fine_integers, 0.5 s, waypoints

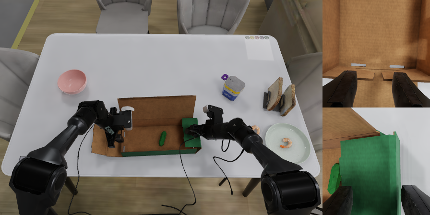R 348 -152 71, 33 49 -81, 2 -86 -51, 49. L 343 145 76, 3 -26 -96, -100 -3 -3, 35. Camera -3 -5 896, 49 -1 -87, -1 -100 1
34764,-15154,7127,-25750,859,-4430,4881,34261,14511,7571,21200,-20635,3142,3474

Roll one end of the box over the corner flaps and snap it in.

34372,-13463,6515,-29340,-204,-5259,4782,33932,14702,6978,21201,-20544,2814,3450
